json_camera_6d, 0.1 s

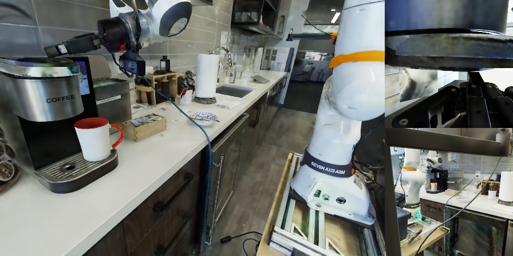R -303 -166 401, -77 46 -44, 61 36 -71, 0. Camera 376, 6 -91 -41
{"arm": {"position": [-0.303, -0.166, 0.401], "rotation": [0.170, 0.813, 0.556, 0.612, 0.355, -0.707], "gripper": 0.000}}

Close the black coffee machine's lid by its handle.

{"arm": {"position": [-0.297, -0.160, 0.407], "rotation": [0.188, 0.803, 0.566, 0.601, 0.361, -0.713], "gripper": 0.000}}
